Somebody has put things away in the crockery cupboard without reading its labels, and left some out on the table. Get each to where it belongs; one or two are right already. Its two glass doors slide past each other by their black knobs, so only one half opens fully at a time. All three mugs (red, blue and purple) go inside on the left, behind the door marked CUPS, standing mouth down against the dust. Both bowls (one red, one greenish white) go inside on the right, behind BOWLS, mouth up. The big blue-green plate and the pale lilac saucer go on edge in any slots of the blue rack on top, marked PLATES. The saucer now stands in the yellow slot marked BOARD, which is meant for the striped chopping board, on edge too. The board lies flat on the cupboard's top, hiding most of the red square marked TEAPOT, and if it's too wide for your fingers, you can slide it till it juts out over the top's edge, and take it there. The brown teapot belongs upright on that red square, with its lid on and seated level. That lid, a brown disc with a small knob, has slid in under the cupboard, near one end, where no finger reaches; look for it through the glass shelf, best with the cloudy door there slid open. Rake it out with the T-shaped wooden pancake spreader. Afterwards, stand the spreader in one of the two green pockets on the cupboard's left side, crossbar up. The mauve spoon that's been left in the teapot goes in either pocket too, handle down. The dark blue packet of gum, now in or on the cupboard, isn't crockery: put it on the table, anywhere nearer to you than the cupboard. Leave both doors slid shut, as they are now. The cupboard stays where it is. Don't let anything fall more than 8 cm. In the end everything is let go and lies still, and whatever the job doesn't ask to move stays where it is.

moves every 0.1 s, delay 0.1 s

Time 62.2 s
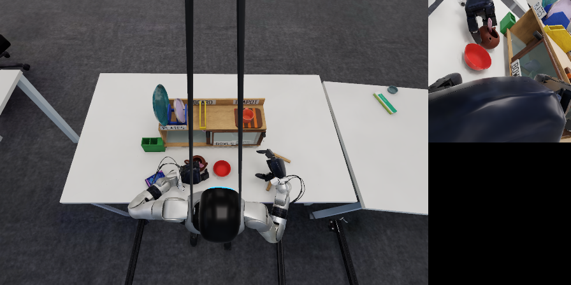C562 R552724345410534528498435576094e564735276 L482756348513572568598500482087e430719296

L500501500500500500505
L500500500500500500505
L500500500500500500505
R497495509504497494500 L500492496500500500505
R494491517507495488500 L500484491500500500505
R488484531513491476493 L501475486500500500505
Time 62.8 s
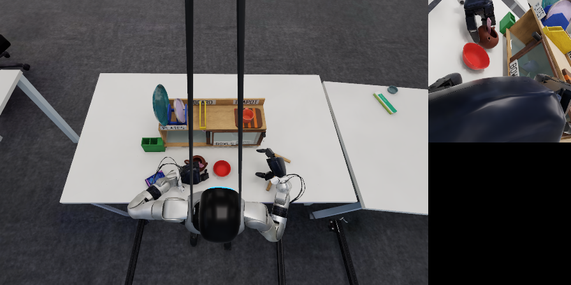C562 R551722347411536527495432573094e565735280 L481755347512573567598500483087e429717295

R484480540516489468493 L503471484499499499505
R483476546517490461492 L494475483493495500505
R483478547515493458494 L484480483488490501505
R486477546514497456492 L477485488484485502505
R488478546513499456494 L477486494482482500505
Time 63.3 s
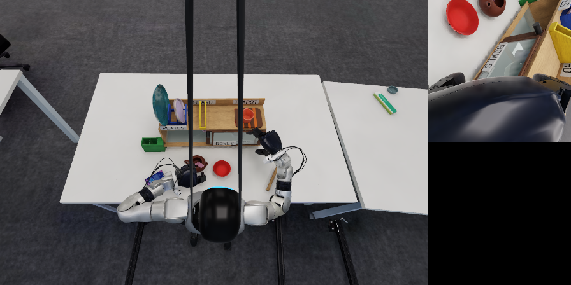C562 R544709366437571531447431550087e572725304 L476746340503580560600503491087e424707291

R491480542511502457500 L481484503482480495505
R492482540510504458500 L484484508482478492505
R495484536509507460500 L492485513483478487505
R497484535508508461500 L496486516484478483505
R499494528505507469500 L503487517484479478505
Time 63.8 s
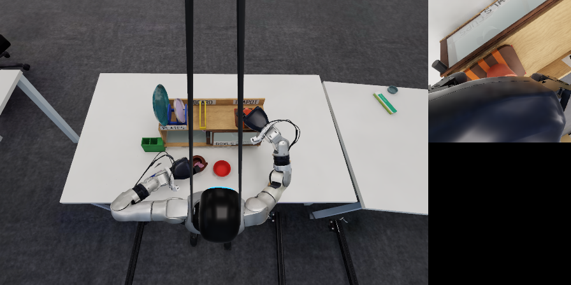C562 R539696383491588547414469541083e569706323 L470740341497593536598495521087e423697291

R501501522503506476500 L509488515483481475505
R502503512502504488500 L510491512486486479505
R500498506502502495500 L506493508490491485505
R499495502 L501497505495495492505
R499494501 L499498503498497497505
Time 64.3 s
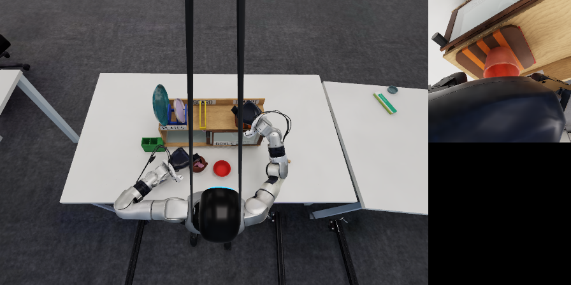C562 R539697390517586549412492546083e565698328 L474736346520597516586475544087e423702294

R498493501 L499498503500499500505
R499494501 L499498502501499500505
R499494501 L499498502501500500505
R500496501 L499499502501500500505
R500497501 L499498502501500500505
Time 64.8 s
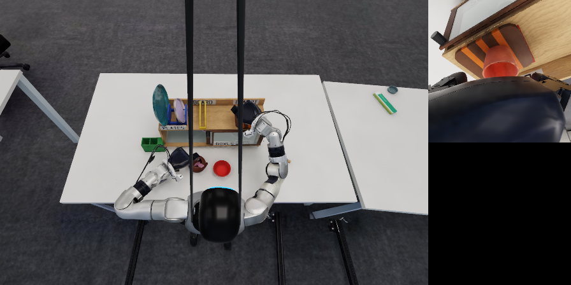C562 R539696390517585550412491546083e565698328 L474736346521597515585474545087e424702294

L499499502501499500505
L499499501501500500505
L499500501500500500505
L500500500500500500505
L499501500500500501505
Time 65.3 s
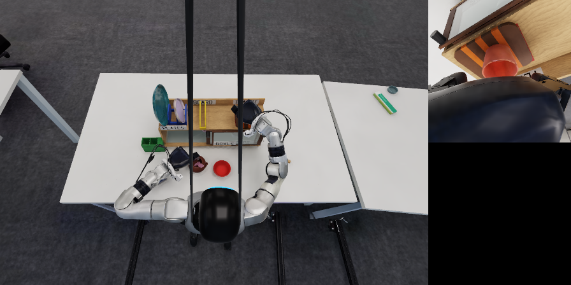C562 R539696390517585550412491546083e565698328 L474735347522596516585474545087e424702294

L500500500500500500505
L500500499500500500505
L500500499500500500505
R501502507501501495500 L500500500500500500505
R501504514502502490500 L500500500500500500505
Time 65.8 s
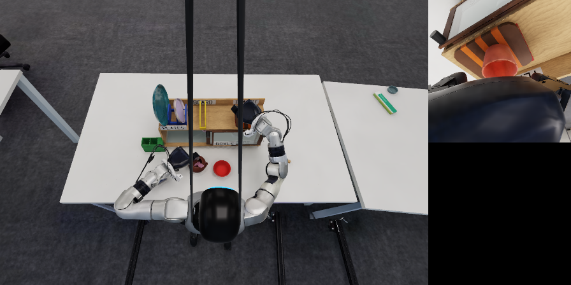C562 R539695390517585550412490546083e565698328 L474735347521596516585474546087e424702294

R504518512501502490500 L500500500500500500505
R506530507499502494500 L500500500500500500505
R505529504 L500500500500500500505
R503521504 L500500500500500500505
R502511502500500499460 L500500500500500500505
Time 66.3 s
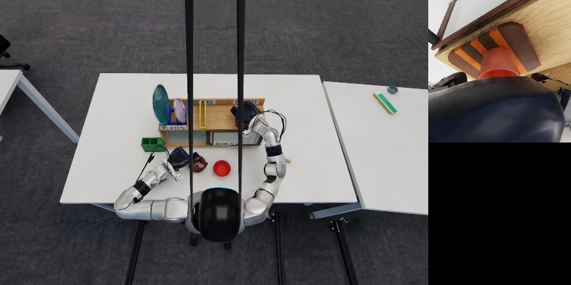C562 R540702394525583550412497548083e563700328 L474735347521596516585474546087e424702294

R501506501500500499460 L500500500500500500505
R500504500500500499460 L500500500500500500505
R500504499500500499460 L500500500500500500505
R500504499499499499460 L500500500500500500505
R500504499499499499460 L500500500500500500505
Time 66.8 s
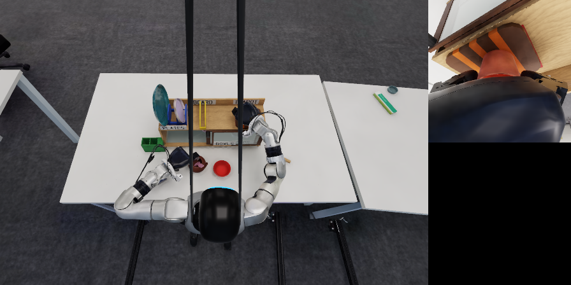C562 R540704395525582552412496548056e564701328 L474735347521596516585474546087e424702294

R501504499499500499460 L500500500500500500505
R501503499 L500500500500500500505
R501503499 L500500500500500500505
R501503500 L500500500500500500505
R501503500 L500500500500500500505
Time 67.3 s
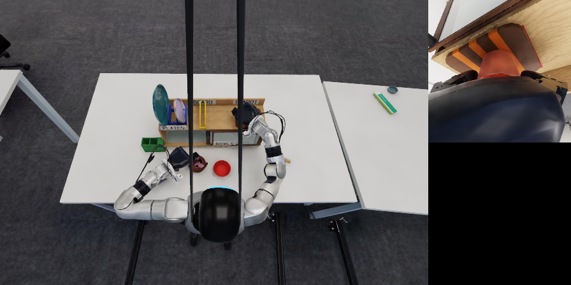C562 R540704395525582552412497548056e564701328 L474735347521596516585474546087e424702294

R501503500 L500500500500500500505
R501502500 L500500500500500500505
R501502500 L500500500500500500505
R501502500 L500500500500500500505
R503492501 L501499502496496496500
R505481502 L501498503492492491500
R500472499500498501490 L503496505487487484496
R492465495502495503490 L503494506484484481500
R476478486505486504490 L504492507479482476500
R463490479508479505490 L505490508476482473500
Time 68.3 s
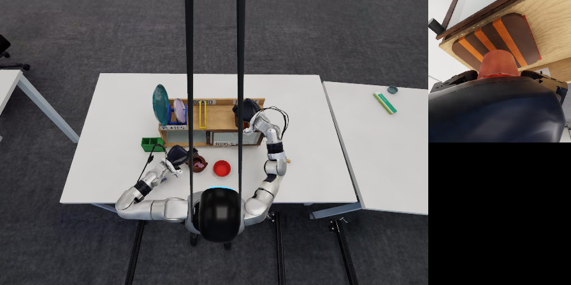C562 R540698394525582551411500545056e563697329 L475734348537593505571468562087e424705294

R452501469511473507490 L508487508473482468494
R448504462512470509490 L509484508470483466494
R453503461511472511490 L510483507468486465500
R459499463510475512490 L510482506467488464500
R463500464508478513490 L510481504466491464500
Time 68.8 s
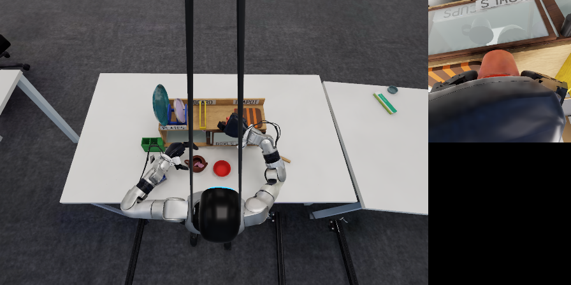C562 R521705380497578562401490507056e565707325 L479727352577562484538477590084e426711297

R464503464506480514490 L511479503466493463500
R465507461504481516490 L511479501467497465500
R465509459504481517490 L510480499469499467500
R467511455502481520490 L507484499476501475500
R468512452501481521490 L505487499483502482500
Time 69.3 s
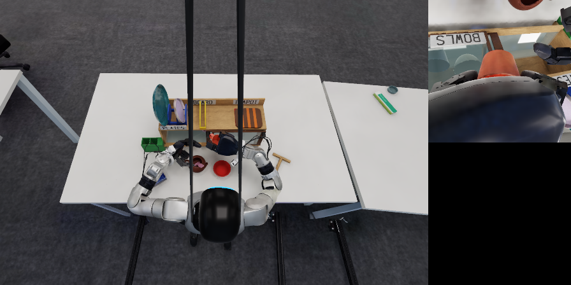C562 R507712365466573559406472480056e564719320 L483720353596510474525507596083e429716301

R475508460500486518490 L502492499492501491500
R481503470500490513490 L501496499497501495500
R490497485501495508490 L501497500
R495496494501497505490 L501498500
R497495498502499503490 L501498500
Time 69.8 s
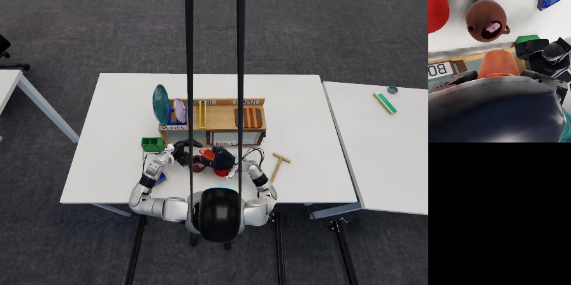C562 R497718350441564548420453464056e561730312 L484717353596493473528517595083e430717302

R498496499 L501498499
R498496499 L501498500
R498495499
R499496499
R499498499
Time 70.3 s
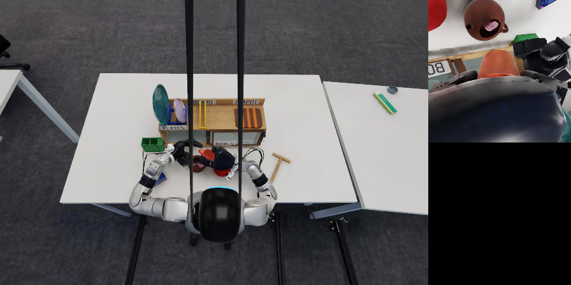C562 R497717350440563549420452463055e561730312 L484717353596492473528517594083e430717302

R500498500
hold
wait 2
L507501495499498500500
L514501491498496499500
L522500489498497499500
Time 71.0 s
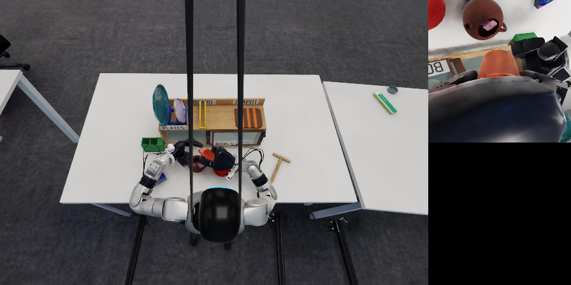C562 R497717350439562549421452462055e561730312 L485717353596491474527516595083e430717302

L524499492
L521500494
L518501494
L511502495499501501460
L506503497499501501460
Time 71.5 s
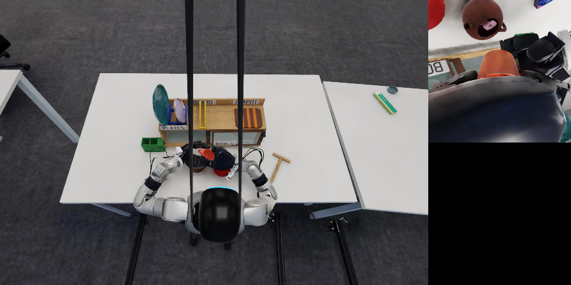C562 R497717350439562549421452462055e561730312 L494716350597489477525517595078e433721303

L502503498499501501460
L502502498499501501460
R501501502 L502502497499501501460
R501501502 L502502497499501501460
R500501501 L502502497499501501460
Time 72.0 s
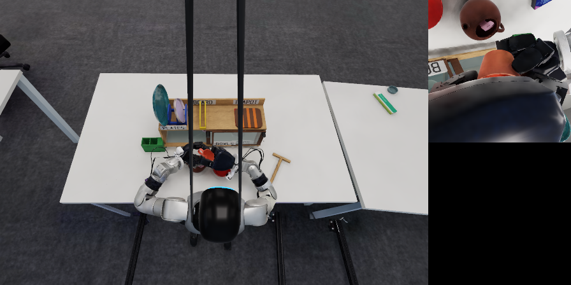C562 R496716349437561548422451461055e561730312 L494716350597490478524517596052e433721303

R500501501 L501502497
L501501497
L501501497
L501501498
L501501498
L501501498
L501501498
L501501498
R500500501499500500528 L501501498
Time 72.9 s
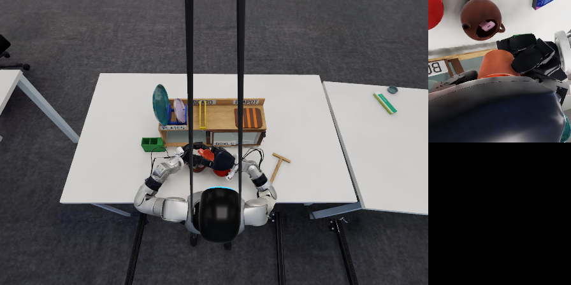C562 R496716349438562548422451461055e561730312 L494716350597491478523517596052e433721303

R500500501499500500528 L501501498
R500501501500501500522 L501501498
R499500497500498501514 L498499503
R499500497500498501510 L498499503
R499500497500498500508 L498499503
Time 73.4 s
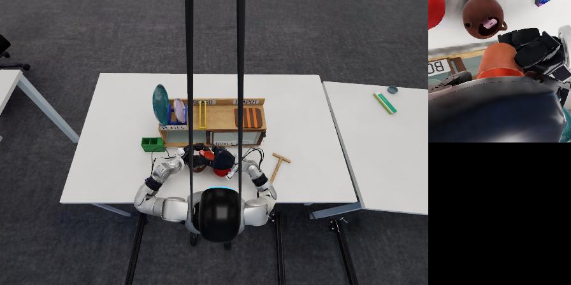C562 R497717350439562550421451464070e561730312 L495717349596491475526519595052e433721303

R500500498500499500506 L499499502
R500500498500499500505
R500500499500500500505
R500500499500500500505
R507493494500500500505 L497503503505498503490
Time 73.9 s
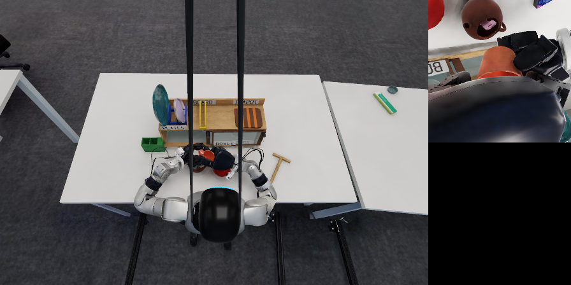C562 R497716350438562549421451462073e561730312 L495716349597491476525518595052e433721303

R514487490 L494506505510496507490
R519480485 L487512510519493515490
R519477482499500501500 L483515512526492522490
R526476491494505500500 L479517514532492528490
R533476501489510499500 L477516513535493532490
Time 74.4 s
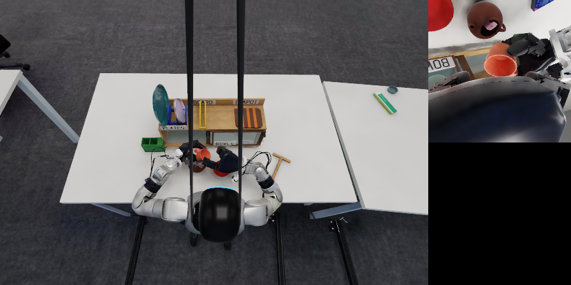C562 R502711345439562549421452462073e566728310 L490720353598508484515503599052e432720301

R542487512482518498500 L477516512535496535490
R547498516477523498500 L477515511534497537490
R538503514479521500500 L476515511533499539490
R527500510485516501500 L476515510531500540490
R514498506492509501500 L477515509529502540490
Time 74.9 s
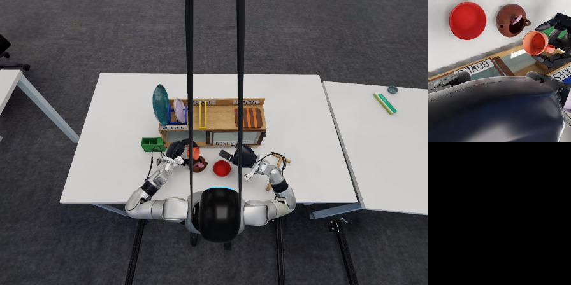C562 R520708348454577543414449499073e576721303 L479728358578561511520458588052e428715297

R508499503497505500500 L477515509528503540490
R504500502 L477514508526504539490
R503500502 L478512508524504539490
R503500503 L478511508522505538490
R503500503 L478511508522505539490
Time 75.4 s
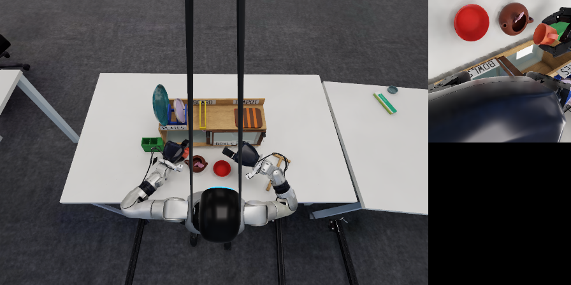C562 R522707348455579542414448505073e577720302 L471734362541584536550447569052e426710296

R503500502 L477511508522506541490
R502500502 L477511508522507543490
L476511509521507544490
L475511509521507544490
L478510513518507539490
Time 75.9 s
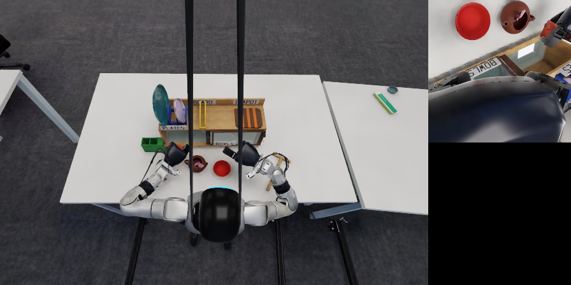C562 R523707349456579542414449506073e577720301 L462740365496579561582468547052e425708297

L481510516515506534490
L488508520510504524490
L491506522507502517490
L496502528504501509490
L499501532502500505490
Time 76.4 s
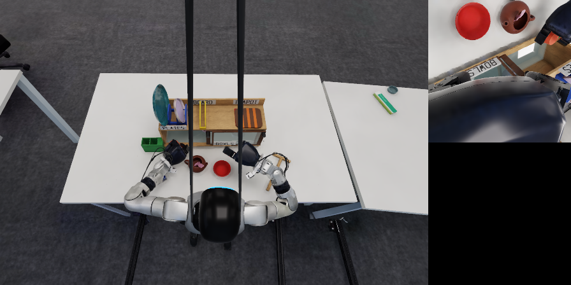C562 R523707349456579542414449506073e577720301 L455744373471557577593499536052e428711302

L499501534
L497502532
L496502529
L496501527
L496501523
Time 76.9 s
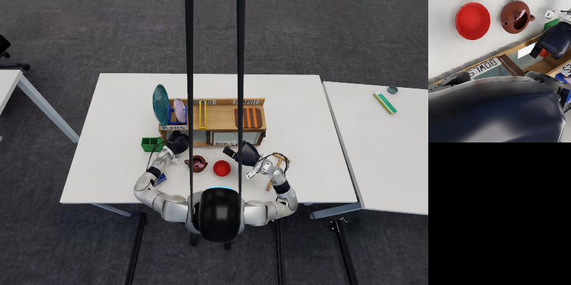C562 R523707349456579542414449506073e577720301 L457745387470554578594501535052e434715313

L496500520
L496498516
L497497514
L498499511
L499501509
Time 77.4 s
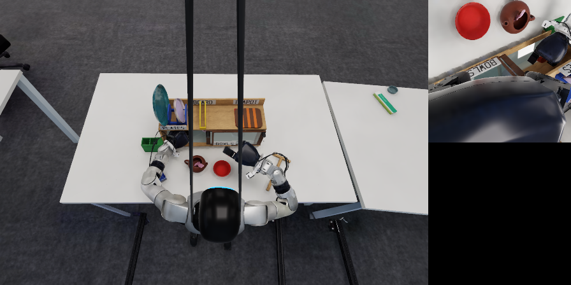C562 R523707349456579542414449506073e577720301 L457746395469555578593502536052e440715320

L498501506
L498501505
L499498504502500501532
L500496503502500501532
L500496502502501501524
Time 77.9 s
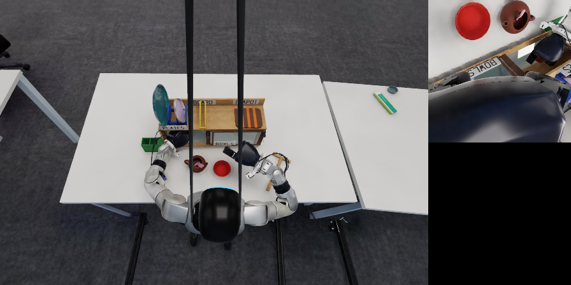C562 R523707349456579542414449506073e577720301 L456749396469556577593502536056e442716321

L500495502502501501517
L500495503502500501512
L500496503501500501509
L500496502501500500508
L500498501501500500507
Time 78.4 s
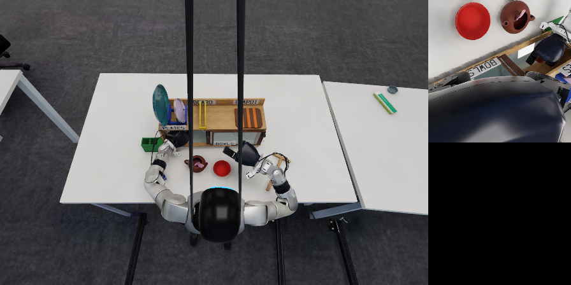C562 R523707349456579542414449506073e577720301 L456748397469555578593502536072e442716322

L500499501501500500506
L500499500500500500505
L500500500500500500505
L501500500500500500505
L500500500500500500505
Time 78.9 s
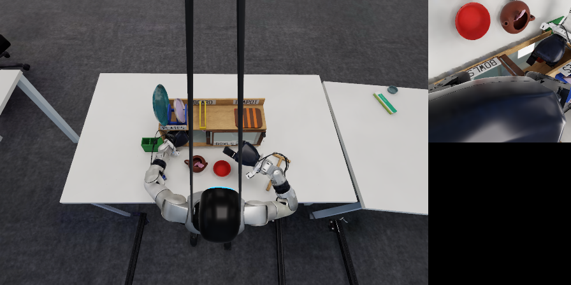C562 R523707349456579542414449506073e577720302 L456747397469554578593502536073e442716322

L500500500500500500505
R493507500496500502488 L502499497500500500505
R487513501492500504488 L503497495500500500505
R474525502484501507478 L504495492500501500505
R464534502478503509481 L504495491500500500505
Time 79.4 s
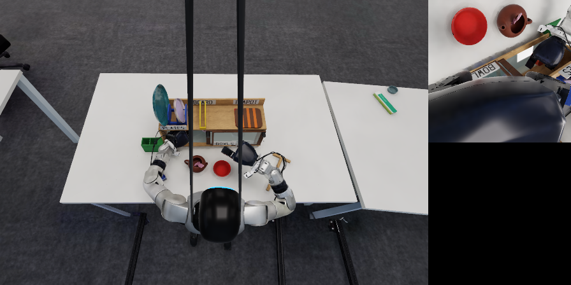C562 R520710349452580537417446510067e574723303 L457747396469554578593502536073e441716321

R455542500472505508473 L505495490500500499505
R452546498470506505480 L506494490500500499505
R455545497473506502487 L506491490500500499505
R460543496477506500495 L507489490501500499505
R473534496486504498500 L505493487501500499505
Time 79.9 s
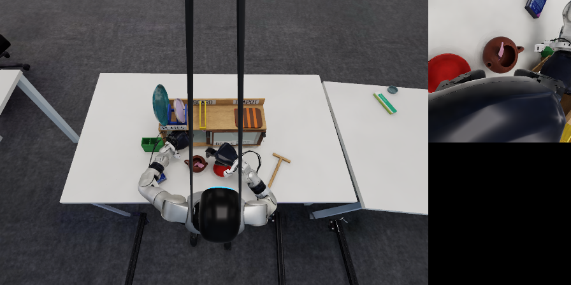C562 R501727350444583508425446539037e560734306 L459745391469554578594503535073e437715317

R482525496492502498500 L501497484501500498505
R491513497 L499498481501500499505
R494504497 L499497479501500499505
R496499497 L500497476501500499505
R496498497 L500496474501500499505
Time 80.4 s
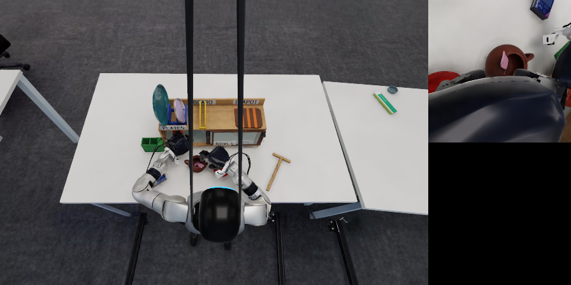C562 R495736350447585501426453548037e555737306 L458744383469555578594503535073e432714310

R497497497 L500496471500499497505
R498498498 L500497469499499496505
R498498498 L501494472494497486505
R499499499 L501491477489495477505
L502487483484494469505
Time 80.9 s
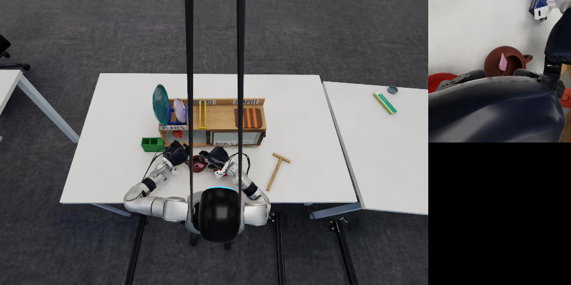C562 R495736350446584501426452547037e555737306 L457744370472562574593497537073e427710301

L503487486481495466505
L504487487481497466505
L504487487483498466505
L503490490488499473505
L502492493492499479505
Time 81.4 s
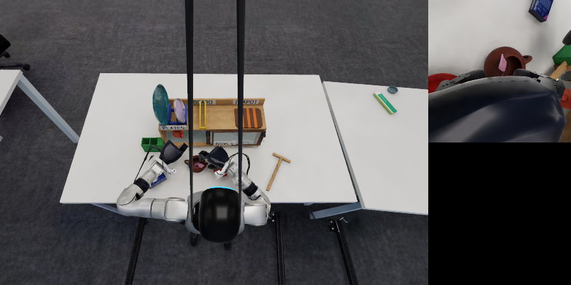C562 R494736349446584501426452547037e555737306 L458738364502585553582468547073e424704297

L499496497496498489505
L498498498498498495505
L497499499499499499505
L498499499500499499505
L498500499500499499505
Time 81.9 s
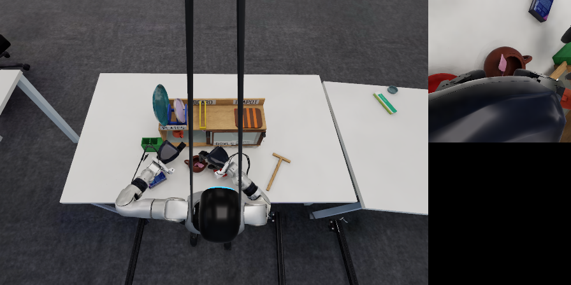C562 R494736349446584501426452547037e555737306 L459737363513587548577461550073e424702296

L498500500500499499505
L499500500500500500505
L499500500500500500505
L499500500500500500505
R494508499 L499500500500500500505
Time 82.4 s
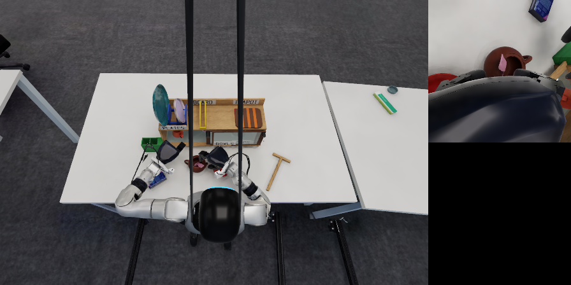C562 R494736349446584501426452547037e554737306 L458736363513587548577460550073e424702296

R488517498500500501500 L499501500499500500505
R486522499 L500501500499500500505
R487521499 L500500500500500500505
R492513499501499499464 L500500500500500500505
R496507498500499499464 L500499500500500500505
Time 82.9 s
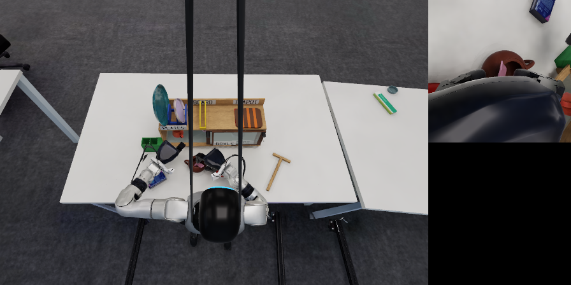C562 R490741349444583501427451547031e552738305 L458737363514587548577460550073e424702296

R498502499500499500477 L500500500500500500505
R499502499500500500493 L500500500500500500505
L500500500500500500505
L501500500500500500505
L501500500500500500505
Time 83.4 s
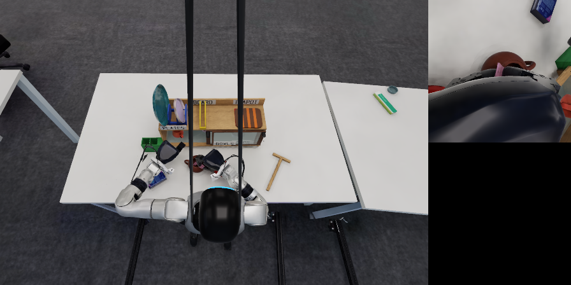C562 R490742349444583501427450546004e552739304 L458737363513587548577460551073e424702296

L500500500500500500505
L500500500500500500505
L500500500500500500505
L500500500500500500505
R501492498 L504499500497498495496
R501484496 L508498501493495490500
R502474494 L516495502486492480489
R502468495 L521493502480490472490
R501466497 L525490500475491466484
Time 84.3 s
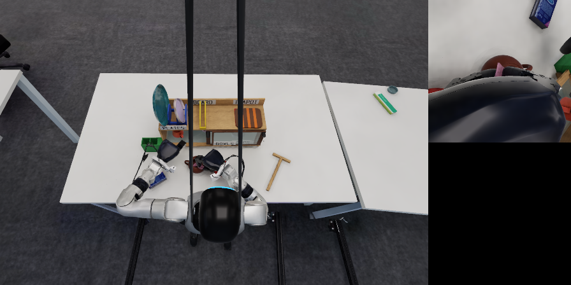C562 R489738347446584499425452546003e551739305 L462736363524589539567456560070e424704297

R500466499 L526489497472492464487
R503470502500501502500 L525488496473496464482
R507474504499502503500 L524487495474499464487
R513481506493501510500 L521486494476503465492
R517486507489500516500 L519485494478505465500
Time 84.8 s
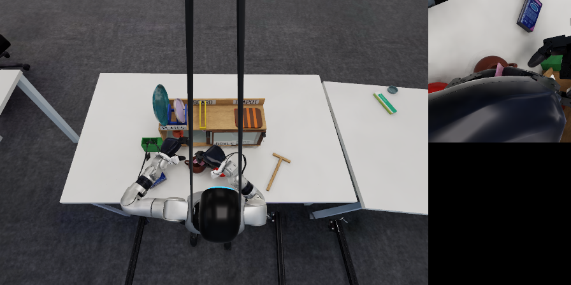C562 R491726347444583499427451547003e549737308 L472731362566575506538460583049e426709299

R521491508483500527500 L518484494481507465500
R523494508478501535500 L517482495483508465500
R522493507477503539500 L514481495486509465500
R521492507479504538500 L513481495488510466500
R519492506481505538500 L509485496492508473500
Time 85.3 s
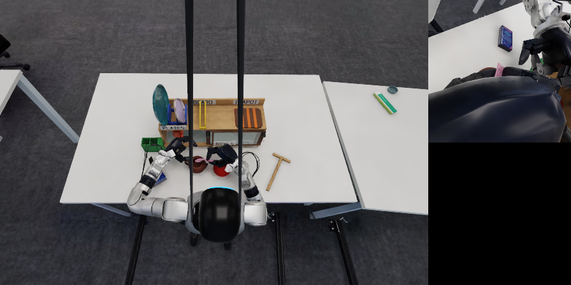C562 R498725349417553483449442563003e551740301 L479725359592535482529469590048e429715301

R518492506482505537500 L506488497495506480500
R518493505481506539500 L502492498498503490500
R518493504481506541500 L501495499499502495500
R516494503482506540500 L501498499
R513494502485506538500
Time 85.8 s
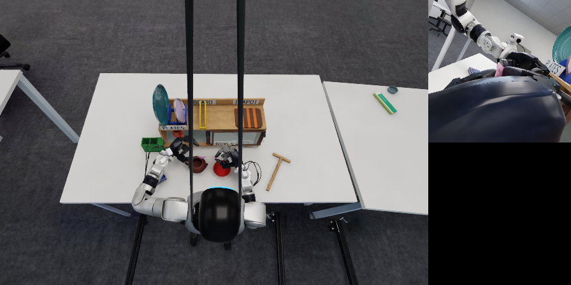C562 R505724350402493484491447584003e544744291 L482721358596508473528470591048e432720302

R509495501489504529500 L501498499
R507496501493503521500 L501498499
R504496500497501511500
R501497499499500506500
R500497499
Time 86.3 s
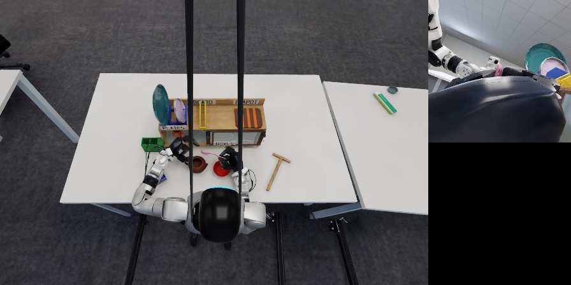C562 R509723351412453496516462591003e537744286 L481721358596507473528470591048e432720302

R500498499
R499498499
R499498499
R499498499
hold
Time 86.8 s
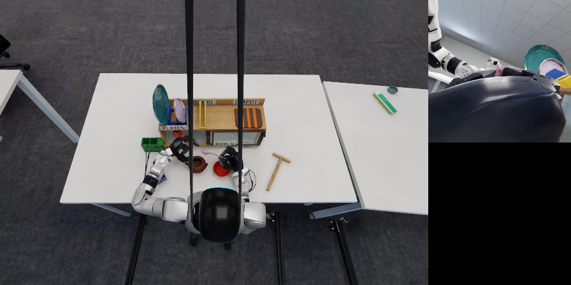C562 R510723351413452496517463591003e537744286 L481721358596507473528470591048e432720302

hold
hold
hold
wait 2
L506499494496496503500
L513498488491492505500
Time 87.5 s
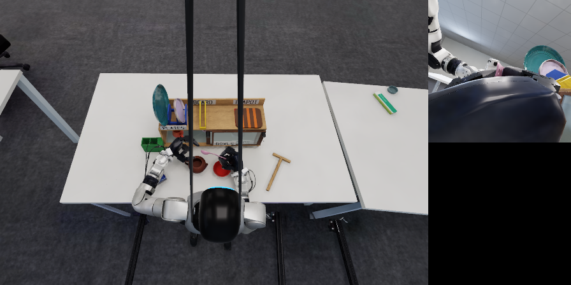C562 R509723351413451496516463591003e537744286 L482721358596507473528470591048e432719302

L520500488492493504500
L524502491495496502500
L522504496498497501500
L519505497499498502500
L511505498500499503460
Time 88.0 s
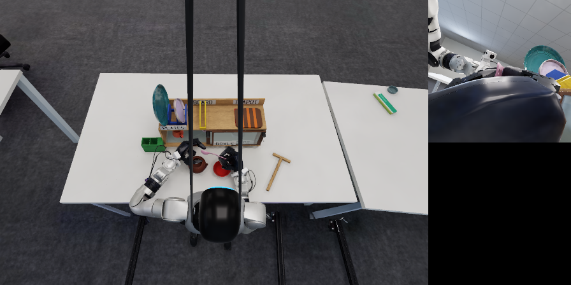C562 R509723351413451496516463591003e537744286 L490720354598507479522478595048e431718300

L504505499500500503460
L500503500500500502467
L499503501500499502482
L499503501500499502494
L499503501500499502494
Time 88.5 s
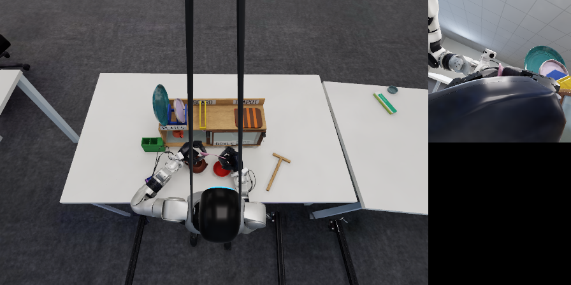C562 R509723351413451495516463591003e537744286 L493720353597508479522478595010e431719301

L499503501500499501494
L499502501
L499502501
L499502500
L499502500
hold
